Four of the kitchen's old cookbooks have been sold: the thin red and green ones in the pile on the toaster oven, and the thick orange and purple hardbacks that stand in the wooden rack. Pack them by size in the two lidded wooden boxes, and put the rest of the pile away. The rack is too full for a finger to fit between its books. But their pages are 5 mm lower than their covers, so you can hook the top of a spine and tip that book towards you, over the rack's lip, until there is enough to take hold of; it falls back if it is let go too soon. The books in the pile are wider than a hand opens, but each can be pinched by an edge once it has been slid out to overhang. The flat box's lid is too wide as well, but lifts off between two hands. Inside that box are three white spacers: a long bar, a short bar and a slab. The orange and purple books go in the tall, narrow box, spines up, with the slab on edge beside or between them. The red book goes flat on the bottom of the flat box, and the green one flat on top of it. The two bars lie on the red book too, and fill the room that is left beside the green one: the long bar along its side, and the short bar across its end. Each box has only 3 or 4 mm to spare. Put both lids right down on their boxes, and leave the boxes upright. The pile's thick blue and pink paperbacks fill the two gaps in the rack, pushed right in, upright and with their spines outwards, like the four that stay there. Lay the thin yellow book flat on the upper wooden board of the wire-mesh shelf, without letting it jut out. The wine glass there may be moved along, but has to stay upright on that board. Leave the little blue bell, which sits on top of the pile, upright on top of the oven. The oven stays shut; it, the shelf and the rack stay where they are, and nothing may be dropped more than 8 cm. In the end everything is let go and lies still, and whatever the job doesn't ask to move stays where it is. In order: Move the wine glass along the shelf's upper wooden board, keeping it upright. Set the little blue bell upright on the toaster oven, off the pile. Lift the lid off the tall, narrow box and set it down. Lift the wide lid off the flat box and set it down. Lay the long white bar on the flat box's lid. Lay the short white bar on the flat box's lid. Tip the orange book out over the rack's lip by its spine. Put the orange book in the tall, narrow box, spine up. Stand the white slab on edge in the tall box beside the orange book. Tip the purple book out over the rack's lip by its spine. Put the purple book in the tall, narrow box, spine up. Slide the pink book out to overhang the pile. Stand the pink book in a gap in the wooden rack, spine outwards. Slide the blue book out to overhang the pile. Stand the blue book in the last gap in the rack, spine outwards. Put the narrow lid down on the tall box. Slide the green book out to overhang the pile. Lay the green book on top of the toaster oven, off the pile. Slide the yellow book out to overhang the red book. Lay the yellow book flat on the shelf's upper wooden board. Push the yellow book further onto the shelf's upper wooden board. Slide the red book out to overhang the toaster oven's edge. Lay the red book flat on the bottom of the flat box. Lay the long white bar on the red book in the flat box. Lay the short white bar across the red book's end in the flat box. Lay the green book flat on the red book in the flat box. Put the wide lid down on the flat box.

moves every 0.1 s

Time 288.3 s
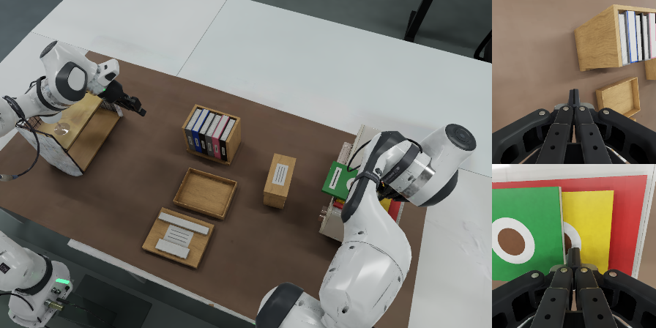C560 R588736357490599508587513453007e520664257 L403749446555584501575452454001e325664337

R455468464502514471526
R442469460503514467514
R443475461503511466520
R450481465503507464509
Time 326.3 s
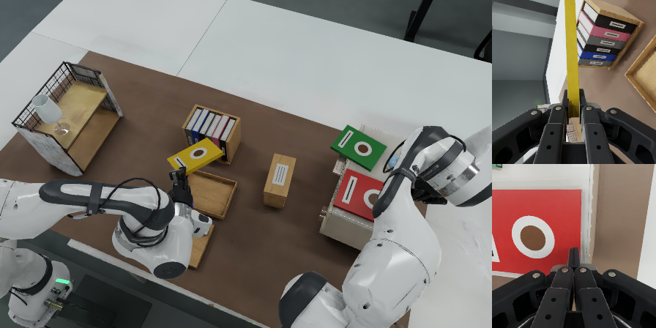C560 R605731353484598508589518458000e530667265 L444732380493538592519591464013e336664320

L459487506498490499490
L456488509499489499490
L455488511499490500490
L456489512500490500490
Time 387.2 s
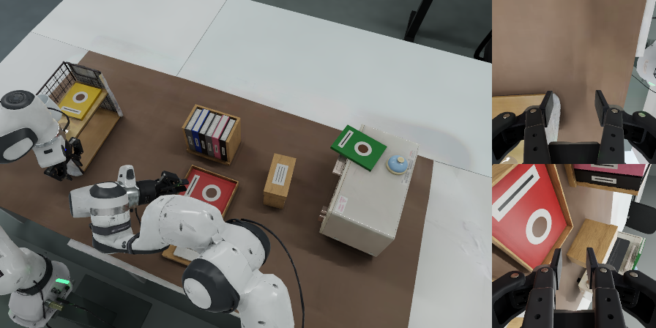C560 R445766384578548540534413536030e483688299 L354753388497600500462499407050e284674292

R554477502504505488505 L496530484504503500495
R540481500503504491500 L497520489504502500500
R539480501504503490500 L504517490504502501500
R541479502505503490500 L510515490505502501500
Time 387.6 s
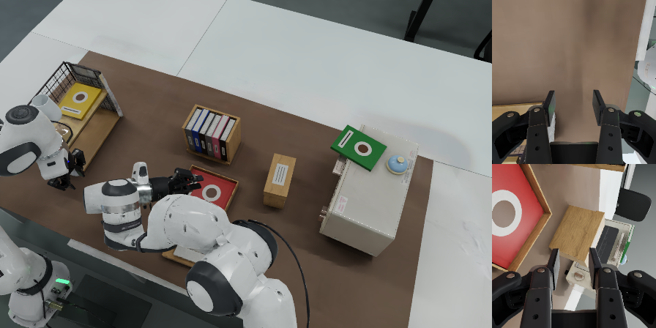C560 R457762385584540537529410533033e486685297 L354761384497600500460499408048e283676290

R547477503505504488500 L516516488504501501500
R538481504505503491500 L514512489504500501500
R540480505505503491500 L522511487
R541478505506502490500 L530510487
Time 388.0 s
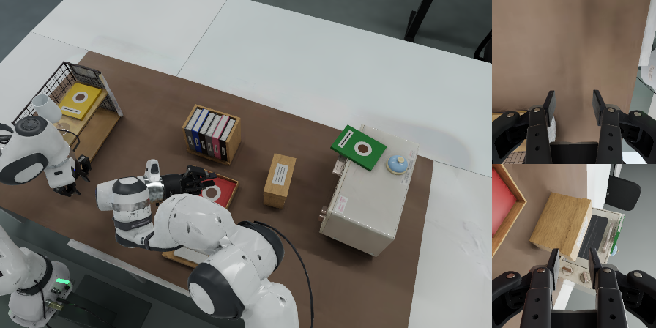C560 R468758385588532534523407529033e488683295 L358765381495600503458501409048e283676291

R546476505507503489500 L538511485
R536480504506502491500 L533509487
R537480504506502491505 L538509487499498499500
R539478504506502491505 L543509488498497499500
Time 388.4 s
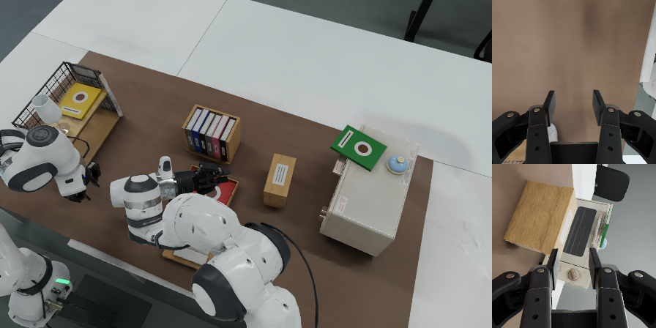C560 R480754387592524531517405525035e491681294 L366768378497600505458503409048e284674293

R544476504506502490505 L550509487498497499500
R536480503506501492500 L542506490498497500500
R537480503506501493500 L545505490498497501500
R538479503506500493500 L548504490498496501500
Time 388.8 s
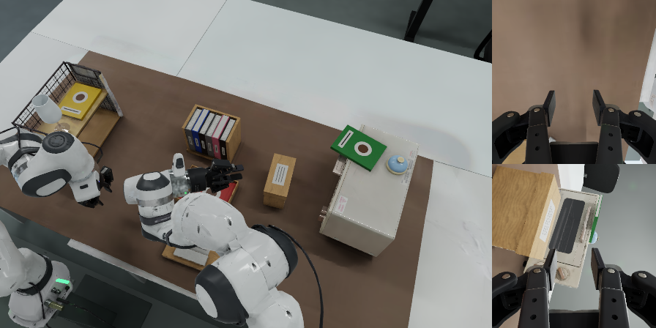C560 R491750387594517528511403522038e493679292 L376770375497600504459503409048e288670299

R542477504506500492500 L554505488498496500500
R534481504506500494500 L546504490499497500500
R536482504506499495500 L547505489498497500500
R537482505506498495500 L549505488498497500500
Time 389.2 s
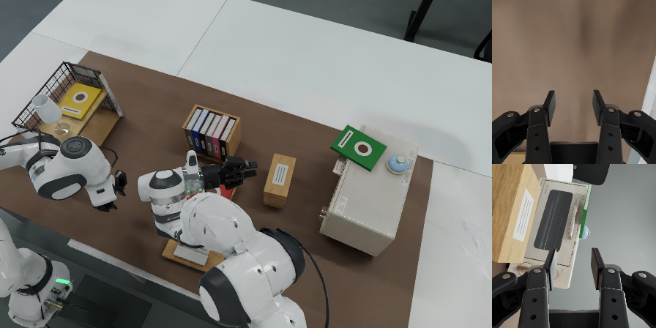C560 R502745388596511526506402518038e496677290 L388772372498600504460503408048e296666304

R542480506506498495500 L554506486498497500500
R534483505505498496500 L546504489498497500500
R535482504505498496500 L548506488498497501500
R536481504505497496500 L550507488498497500500
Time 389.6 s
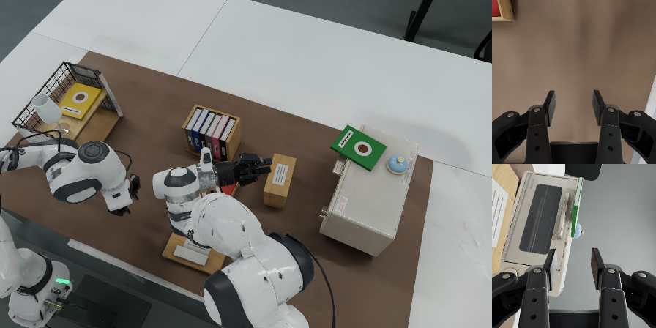C560 R513741389597507524503401516038e499674286 L399774369498600504461503408048e304664309

R540479505505497496500 L555507486498497500500
R532482504505497497500 L547506487498497500500
R534482504505497497500 L548507486498497500500
R535481504505497497500 L551507486498496500500
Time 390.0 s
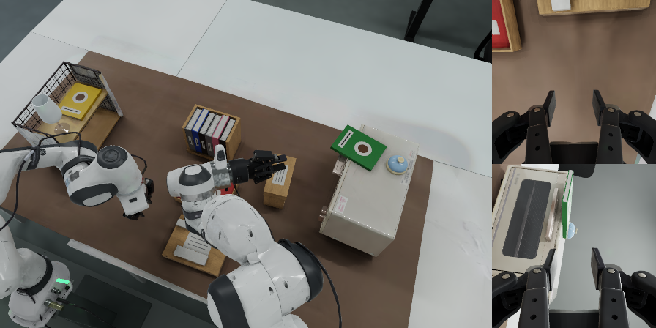C560 R523738389597505524501401513038e501672283 L408775367498600504461503408048e311662314

R540480505505496497500 L555508484498496499500
R532483504504496498500 L547506486498497500500
R534482503504496498500 L548508485497497500500
R535480503505496498500 L551508486497497500500
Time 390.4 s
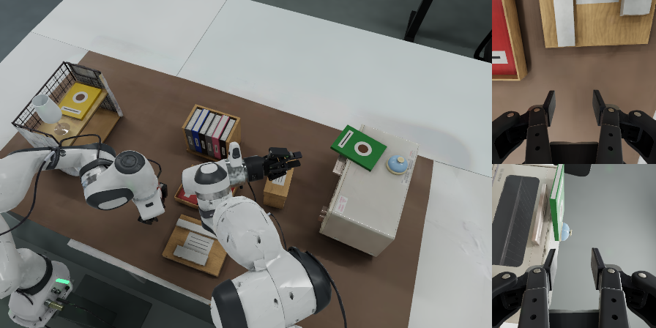C560 R535734390597503524500401511038e504669279 L421777363499600503462502407048e321662319

R539478504505495498500 L556508484498496499500
R531482503504495499500 L547507486498497500500
R533481503504495499500 L548508485498497500500
R534480502504495499500 L550509486498497500500
